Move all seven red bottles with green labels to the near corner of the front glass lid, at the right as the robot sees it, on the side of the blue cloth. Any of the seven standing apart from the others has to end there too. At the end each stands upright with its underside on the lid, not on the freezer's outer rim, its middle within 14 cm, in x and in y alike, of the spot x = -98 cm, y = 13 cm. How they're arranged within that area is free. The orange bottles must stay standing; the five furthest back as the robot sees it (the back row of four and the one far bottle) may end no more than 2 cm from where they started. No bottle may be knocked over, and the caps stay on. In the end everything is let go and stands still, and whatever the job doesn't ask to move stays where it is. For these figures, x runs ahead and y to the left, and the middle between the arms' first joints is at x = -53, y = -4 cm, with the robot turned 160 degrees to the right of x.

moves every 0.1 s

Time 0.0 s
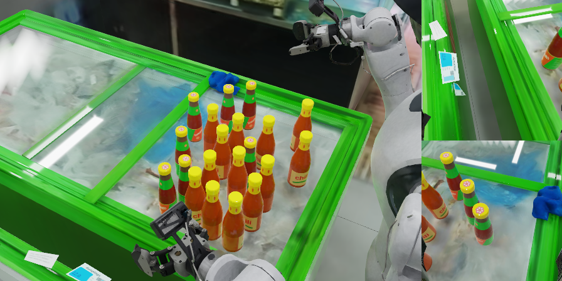C543 R554654522407530521522501598121e646701481 L470677372431526568570499572121e579706327

R493506500500500499476
R486512499499501497476
R477522497496503490460e508485522
R470526496495505484473e505474537
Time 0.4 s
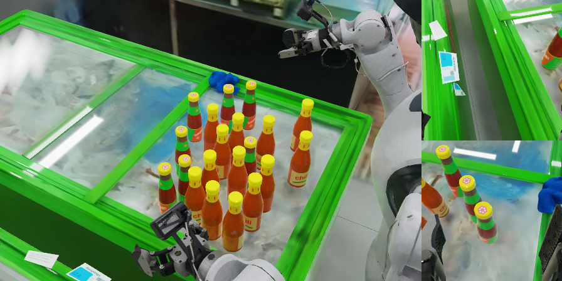C543 R547660521411539523526503596083e646698485 L470677372431526568570499572121e579706327

R471527498497506479460
R473523498496506479473
R470522497496505481484e475463534
R467524497496505482500e481453537
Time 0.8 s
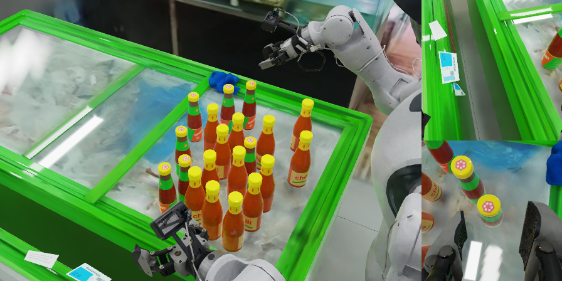C543 R535672519428565526535502594050e639686499 L470677372431526568570499572121e579706327

R475521501498503488500
R482514503501501495500
R489507501e498493504
R495503498e502494505
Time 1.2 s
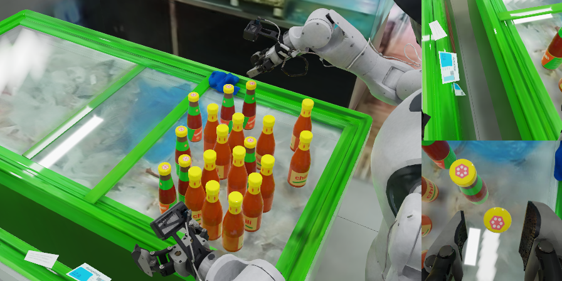C543 R529677519434570526537500593050e635678504 L470677372431526568570499572121e579706327

R501499502
hold
hold
hold
R500508500
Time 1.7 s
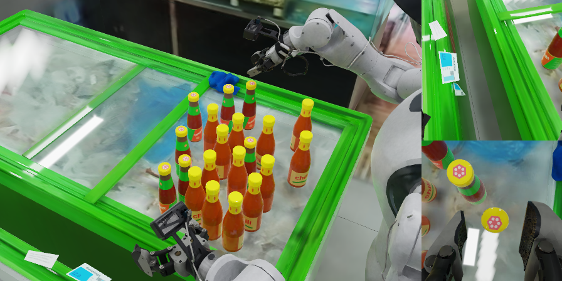C543 R529677520434570527537500593050e636678504 L470677372431526568570499572121e579706327

R500515500
R501527500e518499502
R501533500e521499503
R504533502
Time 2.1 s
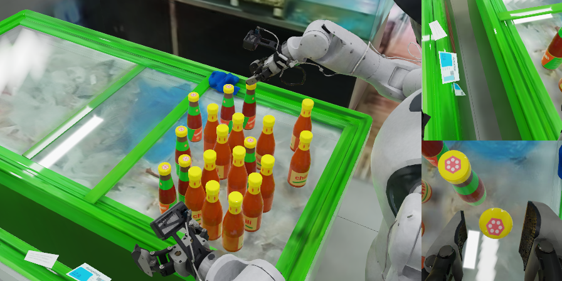C543 R528687520433569527537500593050e641678504 L470677372431526568570499572121e579706327

R503527500
R502517500
R501510500
R501504501500500500470e505492505
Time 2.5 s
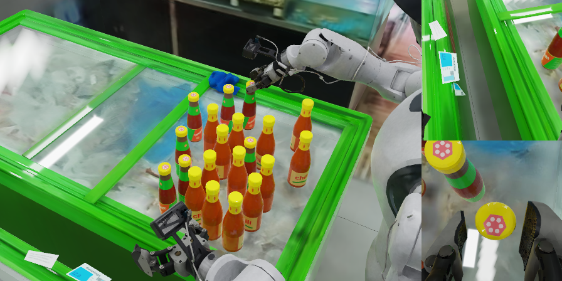C543 R529692520433570526537500593045e643680504 L470677372431526568570499572121e579706327

R501501500500500500470e505490506
R502499502501501500481
R500499501500500500485
R500499501500500500485
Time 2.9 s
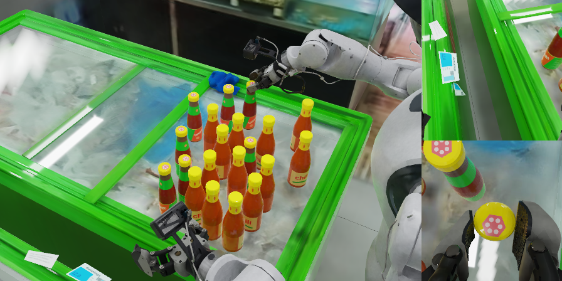C543 R529693520434570527537500593036e644678505 L470677372431526568570499572121e579706327

R500499501500500500485
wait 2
R500493500
R501486501
R511480505501502501490
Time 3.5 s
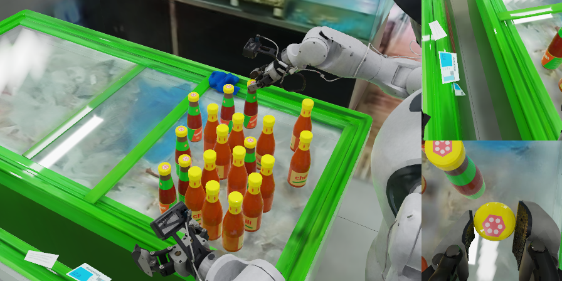C543 R530691520435571526538500593036e645676506 L470677372431526568570499572121e579706327

R521477508501503502490
R539483514501510501490e537478509
R553491519501516500490e549472508
R551500519502514499490
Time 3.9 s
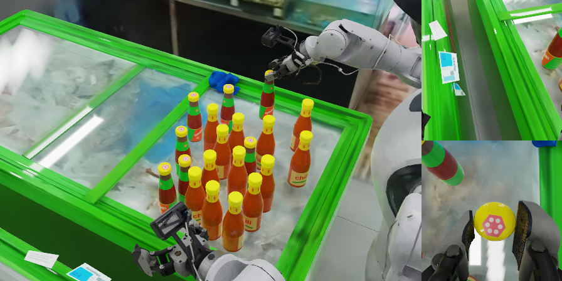C543 R546686525439570536552501586036e658669508 L470677372431526568570499572121e579706327

R543506516502510500490
R526514509501505500490
R514519505
R505517501
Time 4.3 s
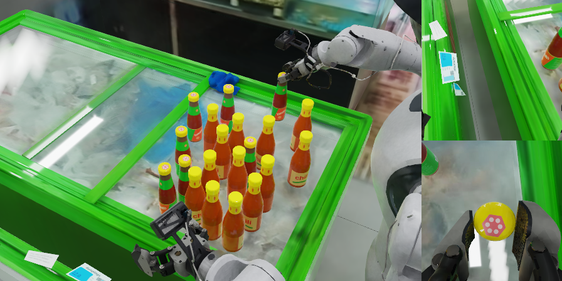C543 R555691528442570540558501582036e669665507 L470677372431526568570499572121e579706327

R501511500
R499503500
hold
Re499505498
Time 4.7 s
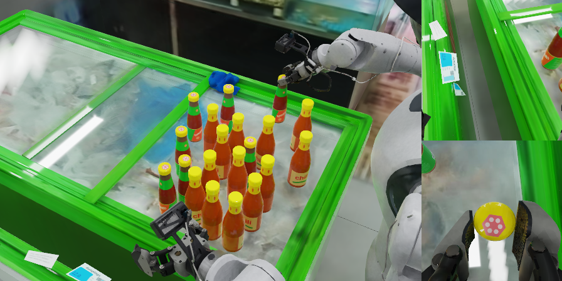C543 R556693528442570541557500582036e669666506 L470677372431526568570499572121e579706327

Re499505498
hold
hold
hold
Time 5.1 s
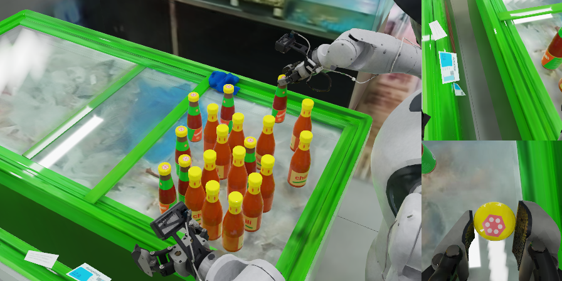C543 R555693528441570541557501582036e669666506 L470677372431526568570499572121e579706327

R500500500500500500514
R500500500500500500514
R500492500500500500511
R500486500
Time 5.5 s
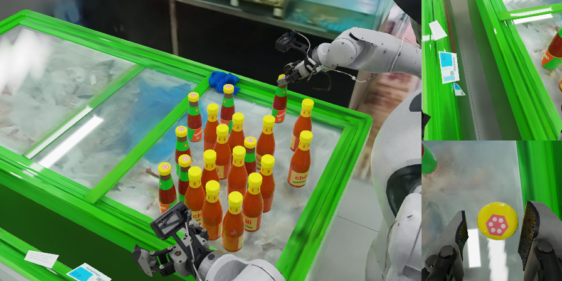C543 R555691528441570541557501582048e668666506 L470677372431526568570499572121e579706327

R498469501
R496458501
R485461500501499500500
R476471498
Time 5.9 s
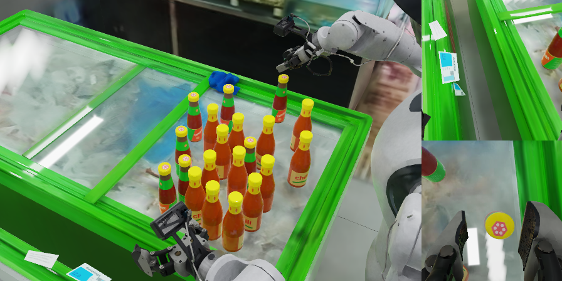C543 R552678528442571541557499582048e661664509 L470677372431526568570499572121e579706327

R459486488499494499500
R446494480498489498500
R439502476497487498500e442500502
R437504476497488498500e444494499
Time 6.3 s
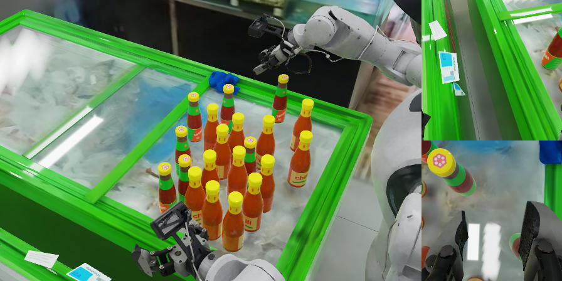C543 R532677521439574530545500590048e640666510 L470677372431526568570499572121e579706327

R442504481498491497500
R444503482499493498500
R460503486499497499500
R473502489e479489497
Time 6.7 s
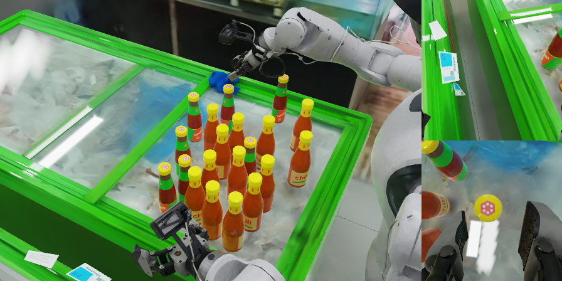C543 R513679515439575524537500593048e623665508 L470677372431526568570499572121e579706327

R487500495e492489501
R497499500
hold
hold
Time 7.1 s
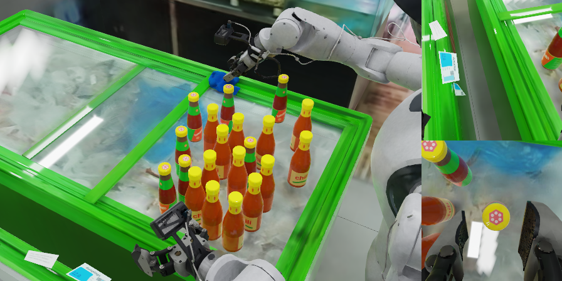C543 R511679515439575525538500593048e621663508 L470677372431526568570499572121e579706327

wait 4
R500507501
R500514501
R501525501
R501531500e510506501
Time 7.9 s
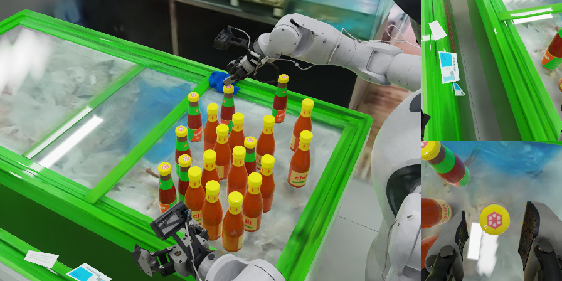C543 R511685515439575525538501593048e623665508 L470677372431526568570499572121e579706327

R502530499e509504501
R502524501
R501514500
R501509499
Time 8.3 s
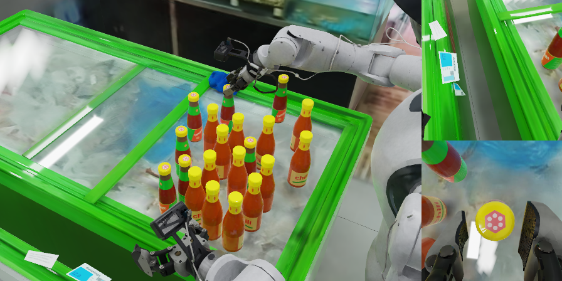C543 R511692515439575525538500593048e625666508 L470677372431526568570499572121e579706327

R500503500500500500472
R500501500500500500472
R500500500500500500481
R500500500500500500487
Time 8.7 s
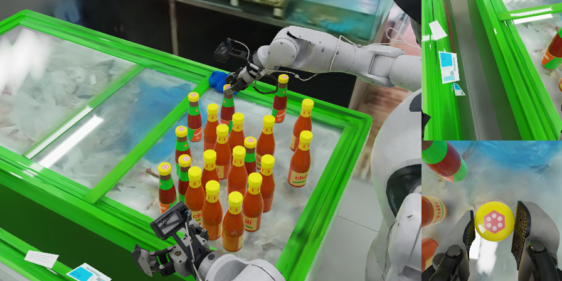C543 R511693515439575525538500593034e625666508 L470677372431526568570499572121e579706327

R500501500500500500487
R500501500500500500487
R501493500
R503485500
R519477498
R534471496
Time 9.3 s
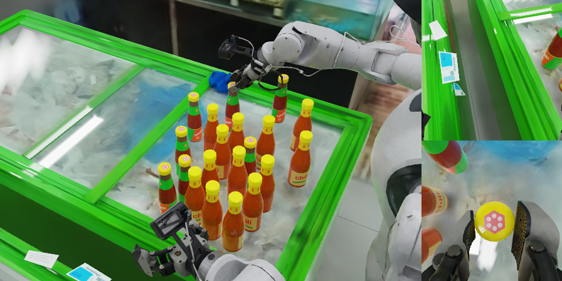C543 R517688514440577524538501593034e629664509 L470677372431526568570499572121e579706327

R553477493501502502490
R564485491501503501490
R570494490502503500490e568479507
R571496492502503501490e574471502
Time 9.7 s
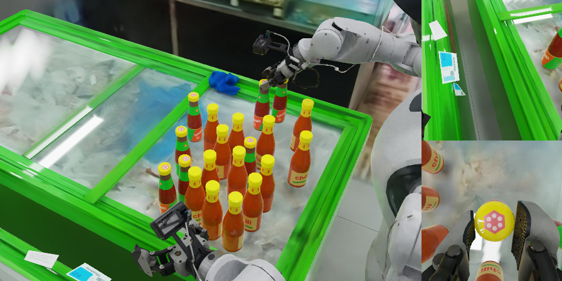C543 R541684508440576525541502591034e652657512 L470677372431526568570499572121e579706327

R572500502503503500490
R571503512503503500490
R565508528503503499490
R561512540504503497490
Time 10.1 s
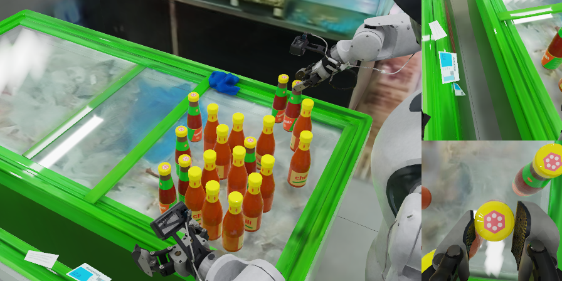C543 R566686512439575525542503591034e681633505 L470677372431526568570499572121e579706327

R543515537504504497490
R525516525502503499490
R508513510
R503510505
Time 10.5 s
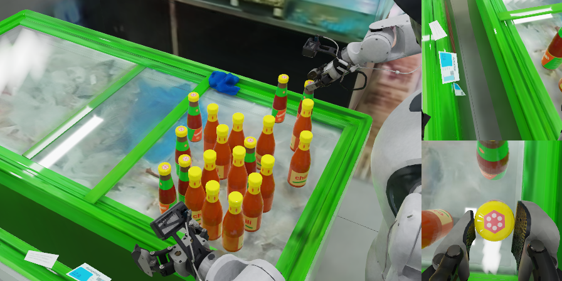C543 R576693520441576529544501590034e688621498 L470677372431526568570499572121e579706327

R499503502
hold
hold
hold
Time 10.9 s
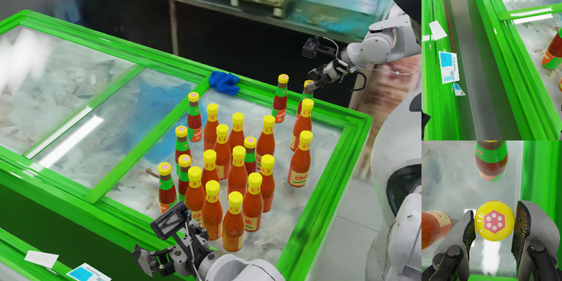C543 R575693520441575529544500590034e688621498 L470677372431526568570499572121e579706327

R500500500500500500516
R500500500500500500516
R500492500500500500512
R500484500
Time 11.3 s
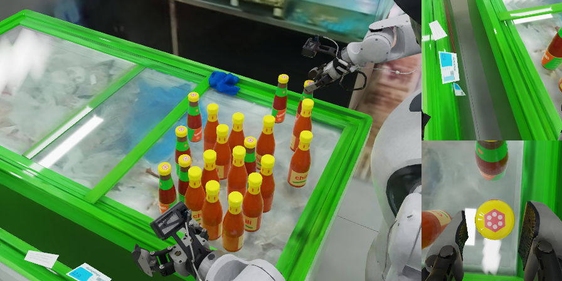C543 R576691520441576529545501590048e688622498 L470677372431526568570499572121e579706327

R494467501
R490455501
R475458501
R463468499
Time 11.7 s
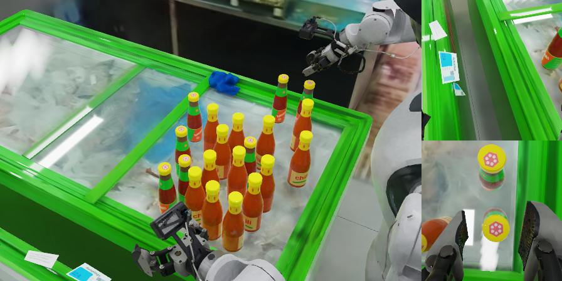C543 R570677521443576531545498589048e684628501 L470677372431526568570499572121e579706327

R447486489499497501500
R435497482498495502500
R425505475495494503500e406591518
R419502472496492503500e409552507
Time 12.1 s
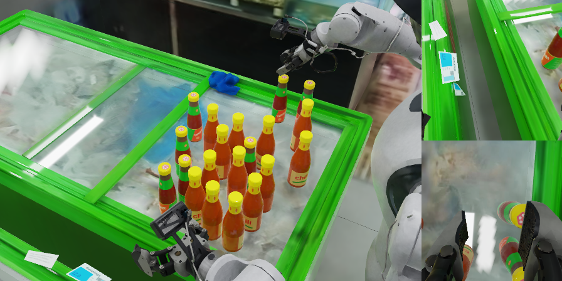C543 R547677518442576528541498591048e657658512 L470677372431526568570499572121e579706327

R423499474498490502500
R430499481499491502500
R432502482499492501500
R433502482499492500500e442493490
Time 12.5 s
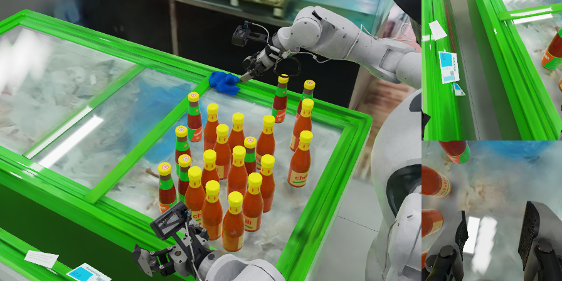C543 R519678511438576520530499595048e629664510 L470677372431526568570499572121e579706327

R432501482499493500500e443487487
R433499485500495501500
R437499485500496501500
R442500485500497500500
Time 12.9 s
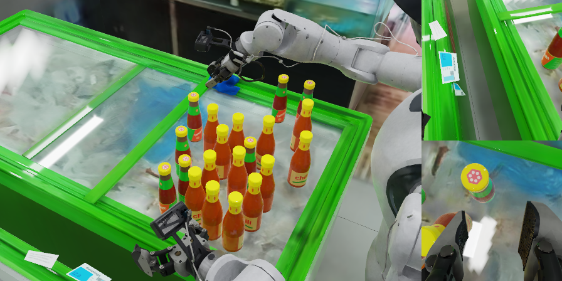C543 R494679507436575516524499597048e609660503 L470677372431526568570499572121e579706327

R457499489
R472498491
R487498496
R495498498
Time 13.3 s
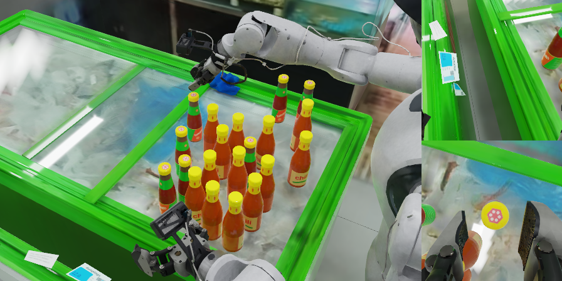C543 R484679504436575516523500597048e599657497 L470677372431526568570499572121e579706327

R499498500
R499498499
R500498499
hold
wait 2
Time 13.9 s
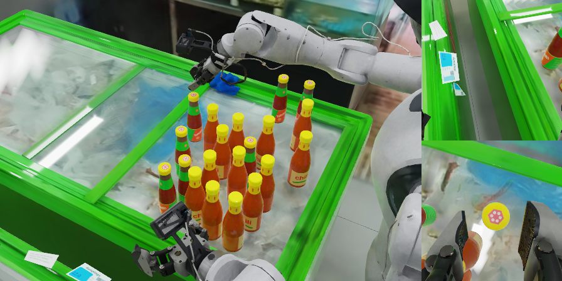C543 R484679504436575516523500597048e599657497 L470677372431526568570499572121e579706327

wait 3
R500507501
R499513501
R500524501
R501531501
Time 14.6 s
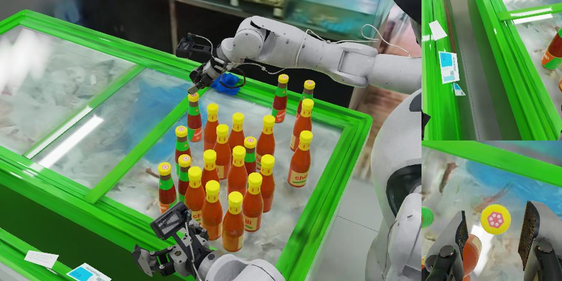C543 R483684504436575516523500597048e600659497 L470677372431526568570499572121e579706327

R501530500
R501525499
R501515500
R501509500
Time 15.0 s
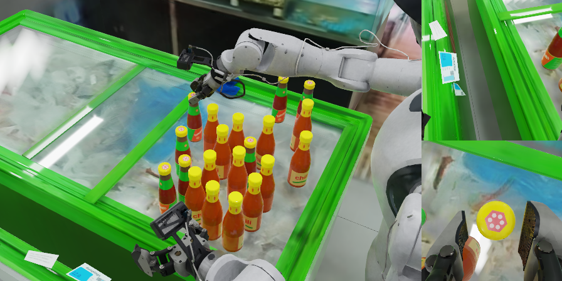C543 R484692504436575516523500597048e601663496 L470677372431526568570499572121e579706327

R500503501499500500472
R500501500499500500472
R500501500500500500481
R500501500500500500487
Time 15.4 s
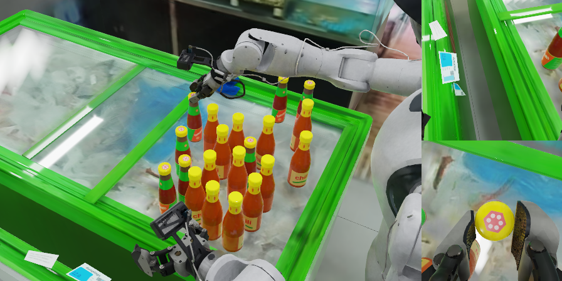C543 R484692504436575515523500597033e601663497 L470677372431526568570499572121e579706327

R500501500500500500487
R500501500500500500487
R501494500
R502487500
R514482503
R525477505500502501490
